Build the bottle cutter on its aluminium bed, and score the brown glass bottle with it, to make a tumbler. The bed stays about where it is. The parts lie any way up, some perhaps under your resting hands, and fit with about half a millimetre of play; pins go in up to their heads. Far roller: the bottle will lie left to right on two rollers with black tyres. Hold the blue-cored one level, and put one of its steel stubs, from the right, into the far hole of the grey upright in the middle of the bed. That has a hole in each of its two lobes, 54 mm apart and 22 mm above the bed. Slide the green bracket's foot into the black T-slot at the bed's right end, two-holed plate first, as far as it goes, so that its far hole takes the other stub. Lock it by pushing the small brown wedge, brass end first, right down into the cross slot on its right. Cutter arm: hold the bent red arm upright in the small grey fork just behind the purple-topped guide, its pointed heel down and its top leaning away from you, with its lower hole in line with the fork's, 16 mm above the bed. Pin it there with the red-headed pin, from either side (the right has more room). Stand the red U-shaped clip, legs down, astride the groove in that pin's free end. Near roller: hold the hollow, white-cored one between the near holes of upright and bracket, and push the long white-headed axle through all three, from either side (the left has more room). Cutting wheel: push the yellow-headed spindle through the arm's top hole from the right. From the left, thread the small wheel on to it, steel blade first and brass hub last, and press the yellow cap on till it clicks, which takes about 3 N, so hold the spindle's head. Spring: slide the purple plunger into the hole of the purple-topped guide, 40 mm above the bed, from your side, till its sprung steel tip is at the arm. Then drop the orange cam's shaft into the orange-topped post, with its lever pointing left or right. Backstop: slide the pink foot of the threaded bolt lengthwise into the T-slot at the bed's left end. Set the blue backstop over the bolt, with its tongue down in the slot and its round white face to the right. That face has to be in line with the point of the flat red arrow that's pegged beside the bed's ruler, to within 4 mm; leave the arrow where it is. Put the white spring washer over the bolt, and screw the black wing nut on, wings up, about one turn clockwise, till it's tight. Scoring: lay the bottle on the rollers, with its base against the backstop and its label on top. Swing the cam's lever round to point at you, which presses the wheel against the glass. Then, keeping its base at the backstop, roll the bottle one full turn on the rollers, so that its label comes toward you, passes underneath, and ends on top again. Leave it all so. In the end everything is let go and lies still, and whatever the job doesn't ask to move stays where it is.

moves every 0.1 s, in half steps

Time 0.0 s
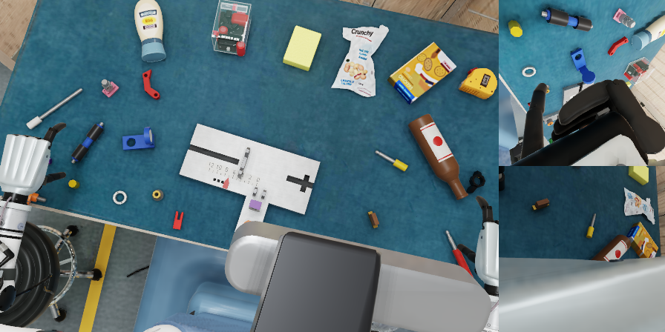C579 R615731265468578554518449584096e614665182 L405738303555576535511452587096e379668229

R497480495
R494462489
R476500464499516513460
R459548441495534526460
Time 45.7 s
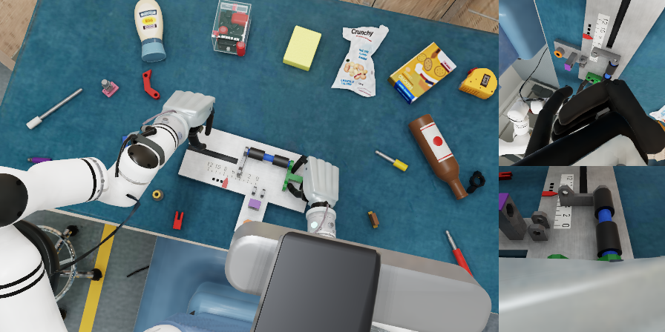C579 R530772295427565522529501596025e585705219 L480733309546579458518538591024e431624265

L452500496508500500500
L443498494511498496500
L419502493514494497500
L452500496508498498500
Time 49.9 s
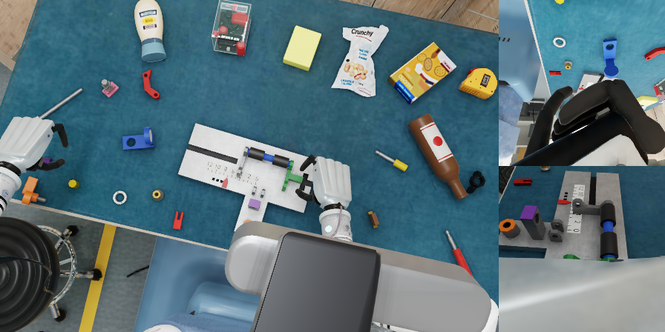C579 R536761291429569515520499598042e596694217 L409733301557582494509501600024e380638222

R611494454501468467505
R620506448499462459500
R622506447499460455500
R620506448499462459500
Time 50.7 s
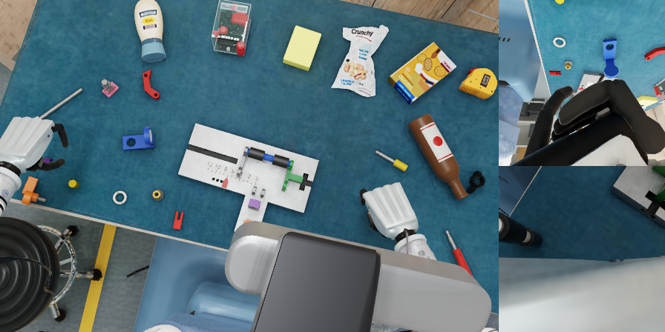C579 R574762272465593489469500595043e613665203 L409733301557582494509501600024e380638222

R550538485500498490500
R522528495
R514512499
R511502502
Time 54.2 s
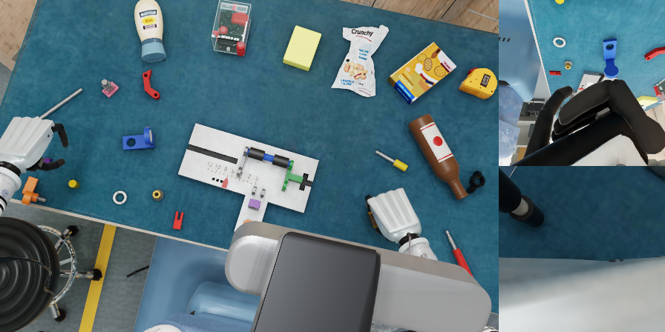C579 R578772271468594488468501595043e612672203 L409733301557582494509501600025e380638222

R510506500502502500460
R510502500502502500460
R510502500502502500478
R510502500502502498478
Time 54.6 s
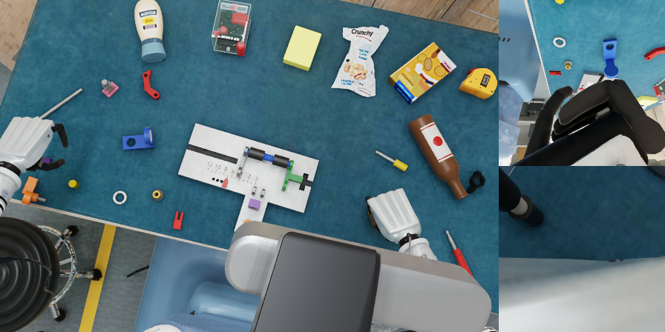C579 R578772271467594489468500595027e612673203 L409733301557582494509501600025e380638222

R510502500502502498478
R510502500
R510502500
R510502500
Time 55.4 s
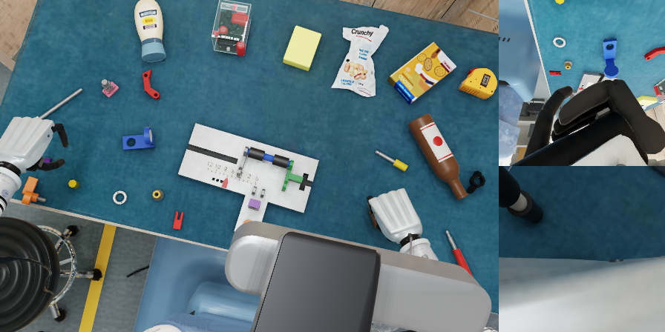C579 R579772271468594490468499595027e612672203 L409733301557582494509501600025e380638222

hold
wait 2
R502472500
R502444500
R466438524500514500490
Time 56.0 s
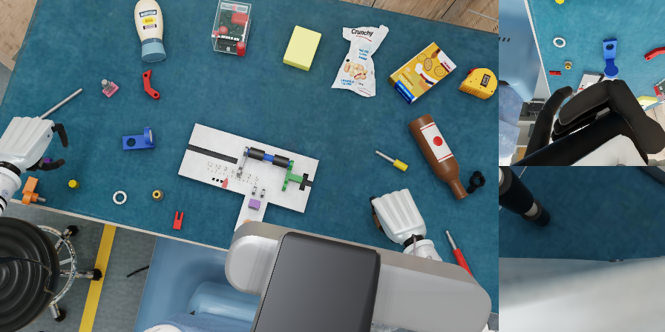C579 R579767271470595490471501596027e612670203 L409733301557582494509501600025e380638222

R432452543502528500490
R386470549500544510490
R377486555501552512490
R371494556500554510490
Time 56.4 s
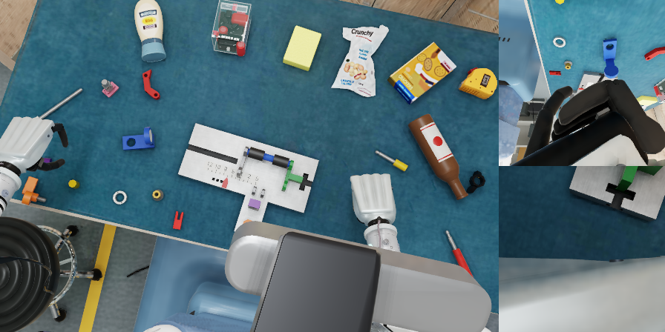C579 R562762282469595500501500600027e605681213 L409733301557582494509501600025e380638222

R375496556502554508490
R382498552501544506490
R392504550501536504490
R429520534500522502490
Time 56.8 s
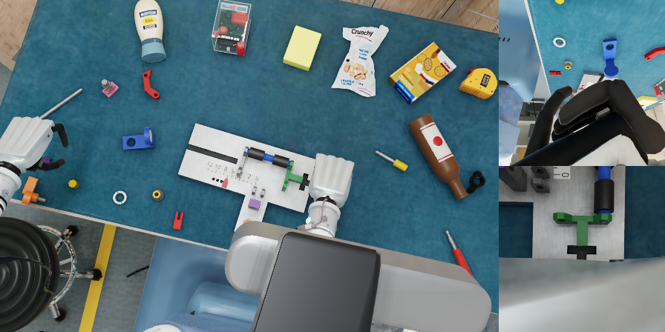C579 R542763292468594510529500596027e580700229 L409733301557582494509501600025e380638222

R460534515500508502490
R491524504e482500512
R495506503e494492511
R501496504
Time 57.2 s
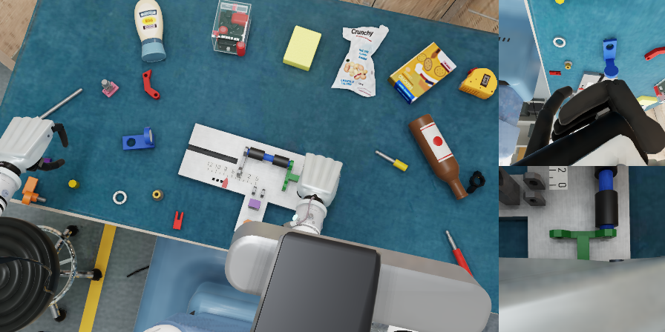C579 R538767293468594510531500595027e574702231 L409733301557582494509501600025e380638222

R505496505
R503496503
R501496504
R501496504
R501496504
R500496502
R500496502
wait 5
R498498502
hold
R500502500
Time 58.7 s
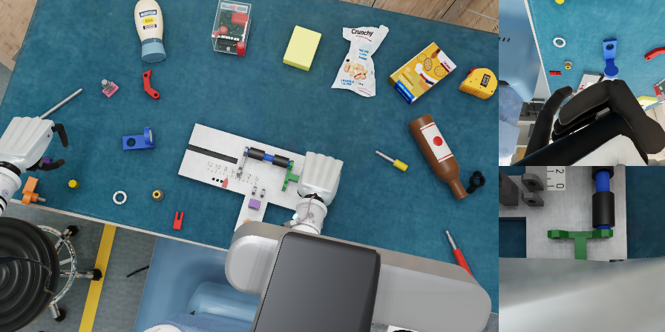C579 R538767293468594511531500595027e574701231 L409733301557582494509501600025e380638222

R500506500e501488512
R500508500e499486515
R502510500
R504510499
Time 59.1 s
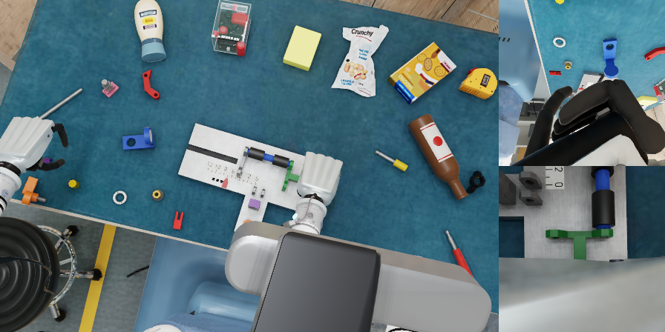C579 R538768293468594511531499595027e573700233 L409733301557582494509501600025e380638222

R502512498
R498512498
R499516496e496492509
R500500500500500500490
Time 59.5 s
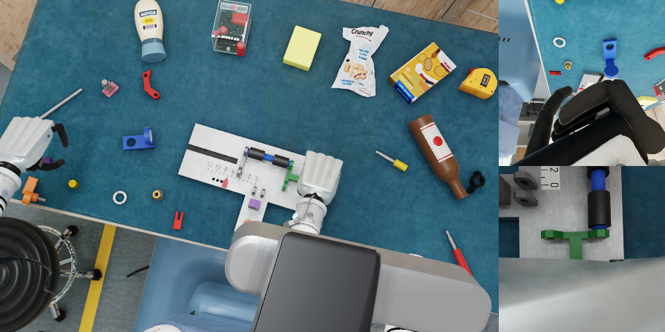C579 R538768294468594513532498595027e573700234 L409733301557582494509501600025e380638222

R500500500500500500490
hold
hold
hold
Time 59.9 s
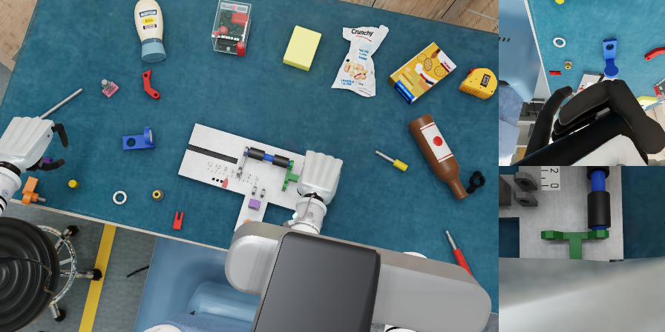C579 R538768295468594513532498595027e572699234 L409733301557582494509501600025e380638222

R500500498
R500498498
R500496492498500500490
R499496488496498499490
R502498489e503486512
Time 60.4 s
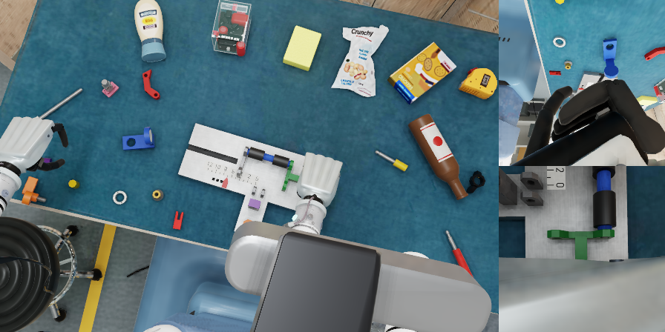C579 R538768293468594512531499595027e573699235 L409733301557582494509501600025e380638222

R501500496e502488510
hold
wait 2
R502502500
R502506500
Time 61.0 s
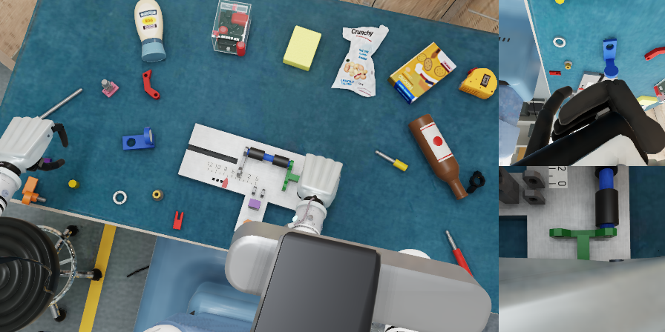C579 R538768292468594511531499595027e572698236 L409733301557582494509501600025e380638222

R500508502
R500510500
R498512498
R499514496e495494507
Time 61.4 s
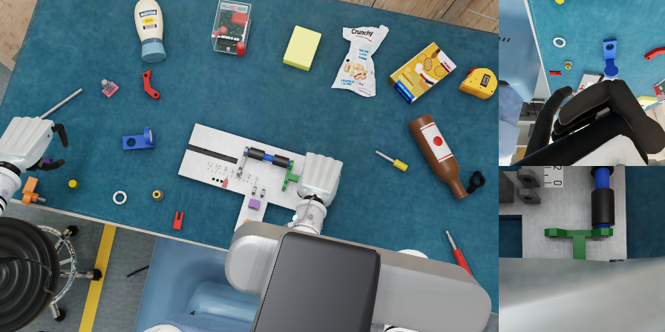C579 R539768294469594513531497595027e572698236 L409733301557582494509501600025e380638222

R500500500500500500490
R500500500500500500490
hold
hold
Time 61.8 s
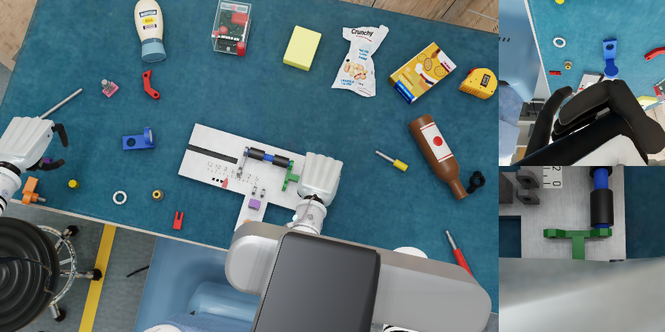C579 R539768294468594513531497595027e572697237 L409733301557582494509501600025e380638222

hold
R500498500
R500496500
R499496494496500501490
R498496490494498501490
R497496495
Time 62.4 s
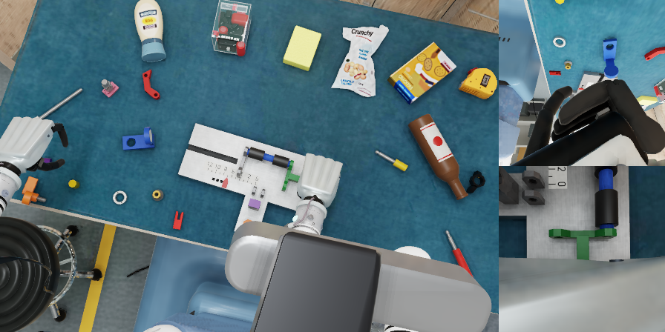C579 R538768292468594511531499595027e572696237 L409733301557582494509501600025e380638222

Re497492507
hold
hold
hold
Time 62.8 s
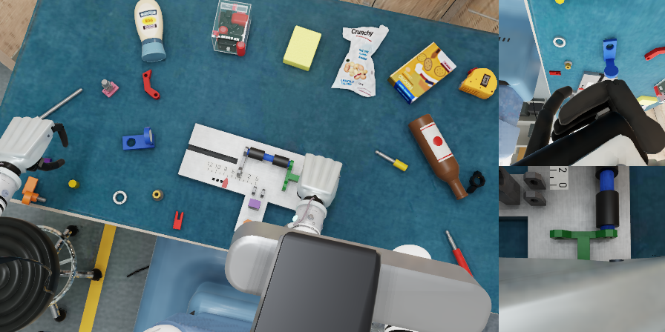C579 R538768292468594511531500595027e572695238 L409733301557582494509501600025e380638222

R502502500
R500506500
R500508500
R500510500
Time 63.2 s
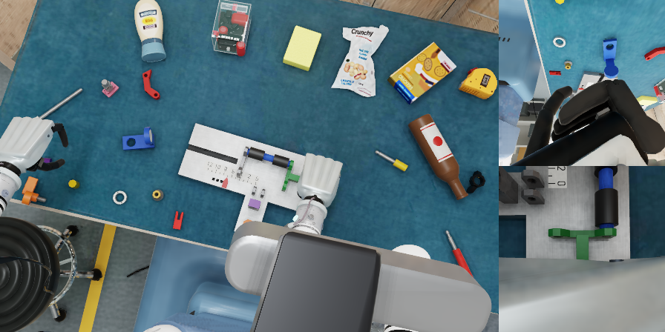C579 R538768293468594511531499595027e572695238 L409733301557582494509501600025e380638222

R500512498
R499514496
R500500500500500500490
R500500500
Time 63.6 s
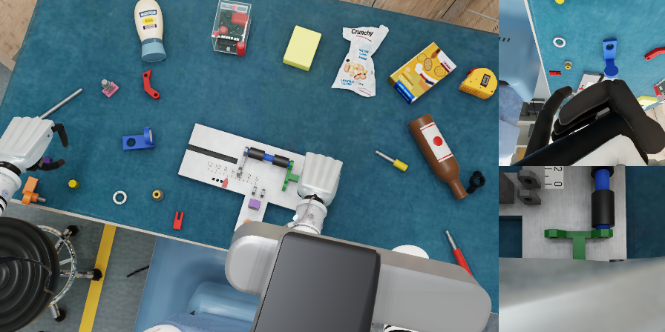C579 R538768294468594512531498595027e572695238 L409733301557582494509501600025e380638222

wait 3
R500496500
R500490500
R518500498497480503490
R539514500491462504490
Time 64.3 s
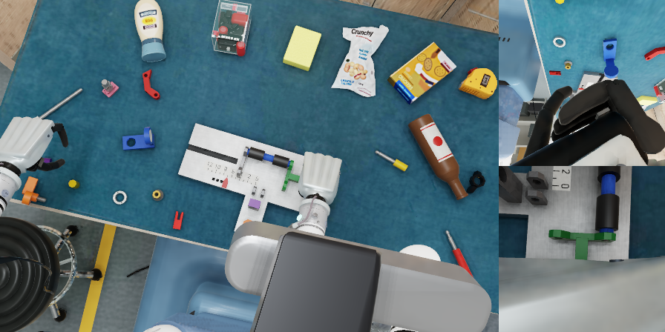C579 R539768294465593507521500598027e576693237 L409733301557582494509501600025e380638222

R542514497492474500490
R525510495495494497490
R506510490
R504510491
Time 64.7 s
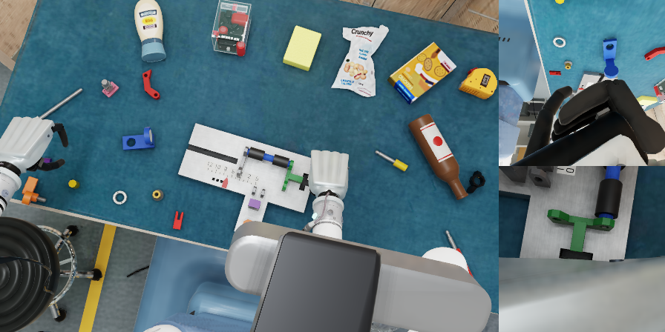C579 R543768294465594504514501599027e583688236 L409733301557582494509501600025e380638222

R504510491
R504510491
R504510491
R504510491
R504514491
R504516491
R500500500500500500490
R500500500
hold
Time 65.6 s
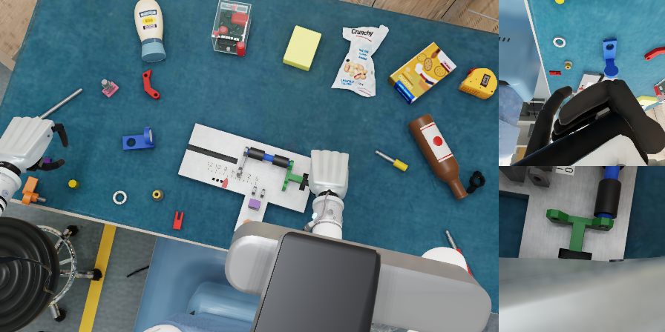C579 R543768295465594504514501599027e583688237 L409733301557582494509501600025e380638222

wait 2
R503502493
R503502487496500501490
R504502489
R503502493
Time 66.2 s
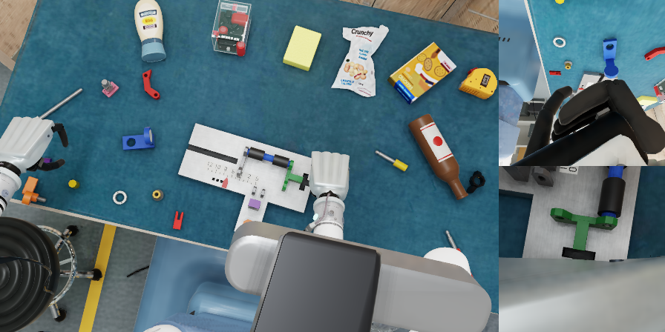C579 R543768294465593503514502599027e584687236 L409733301557582494509501600025e380638222

R501502496
R501502496
R501502496
R502502498
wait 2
R502504498
R502506498
R502508498
R500500500
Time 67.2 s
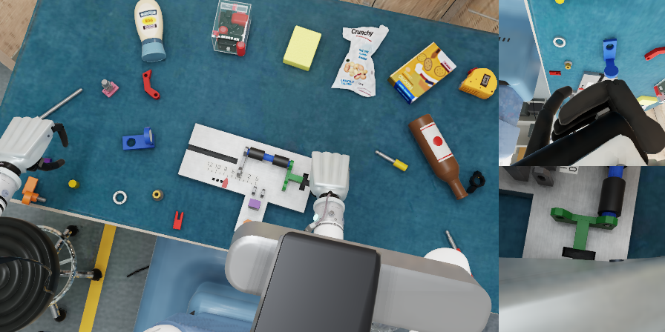C579 R543768294465593503514502599027e584688236 L409733301557582494509501600025e380638222

hold
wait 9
R500502500
R500504500
R500508500
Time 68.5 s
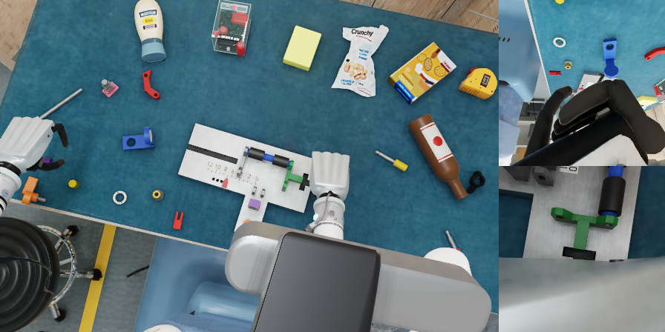C579 R543768294465594503514502599027e584687236 L409733301557582494509501600025e380638222

R500510500
R500500500
R500500500
hold
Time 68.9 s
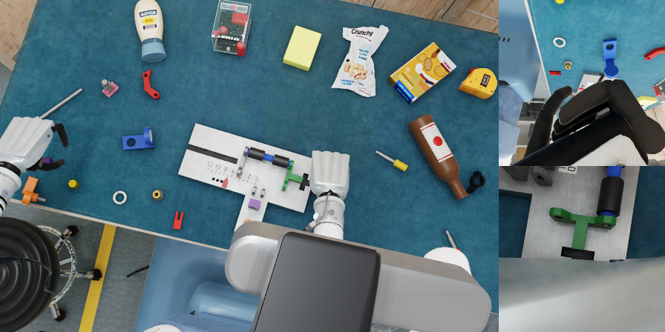C579 R543768294465594503514503599027e584687236 L409733301557582494509501600026e380638222

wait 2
R500500498
R499500494
R499500496
hold
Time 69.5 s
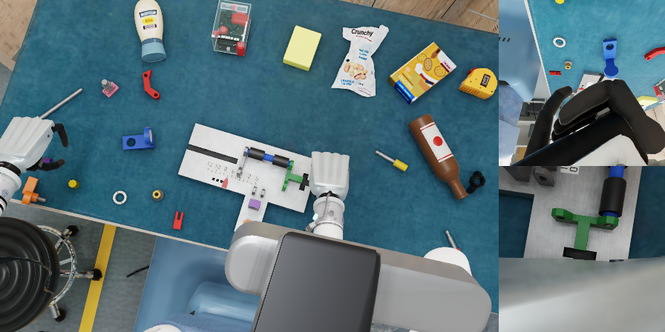C579 R543768293465593502514503599027e584687236 L409733301557582494509501600026e380638222

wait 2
R502504500
R502506500
R502508500
R500500500
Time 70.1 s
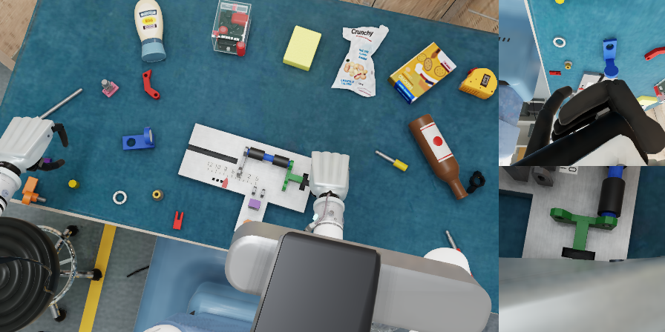C579 R543768294465593503514502599027e584688236 L409733301557582494509501600026e380638222

R500500500
hold
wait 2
R500498500
R500496500
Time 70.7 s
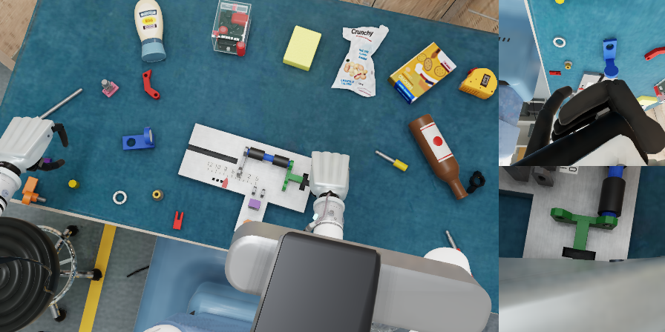C579 R543768293465594502514503599027e584687236 L409733301557582494509501600026e380638222

R499496496
R501494494
R502494498
R503496503
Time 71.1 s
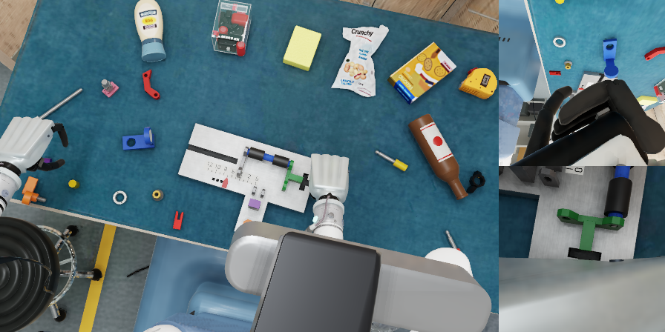C579 R543768292464593501514504599027e584687236 L409733301557582494509501600026e380638222

R503496505
R503496505
R503494505
R503496505
R503496505
R503496505
R503494505
R503494505
R503496505
R501496504
R501496504
R501496504
R501496504
R501496504
R501496504
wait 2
R498502502
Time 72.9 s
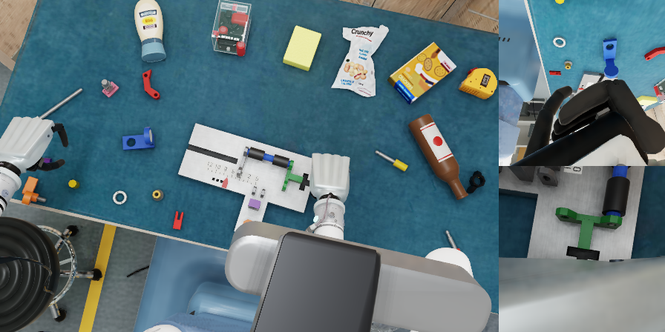C579 R543768292465594502514503599027e584687236 L409733301557582494509501600026e380638222

R498506502
R498508500
R498510498
R500512498
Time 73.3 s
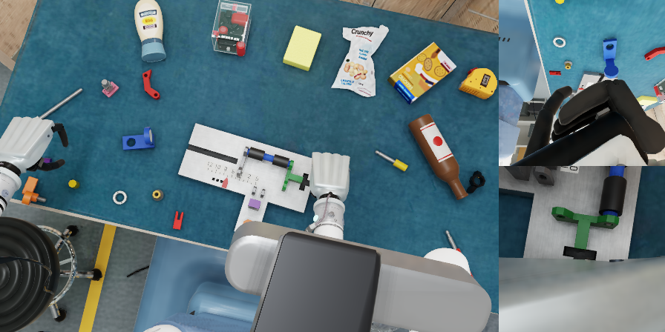C579 R543768293465594503514502599027e584688236 L409733301557582494509501600026e380638222

R499514496
R500500500500500500490
R500500500
hold
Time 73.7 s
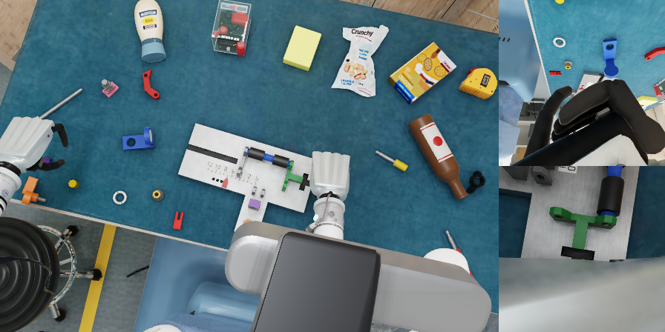C579 R543768294465593504514501599027e584688236 L409733301557582494509501600026e380638222

hold
hold
R500500500
R500496500
R501496496
